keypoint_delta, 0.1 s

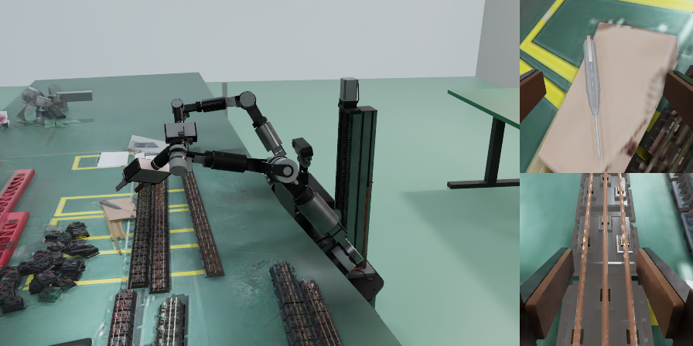R -340 797 2420, 17 61 -78, -98 0 -21, 39. L -468 750 1896, -68 65 33, 66 34 67, 73. Base. Camera 835, 0 34 94, 100 0 0

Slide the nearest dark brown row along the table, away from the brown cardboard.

R503500490461500492537500508 L507496500509507501499504498 B500500500
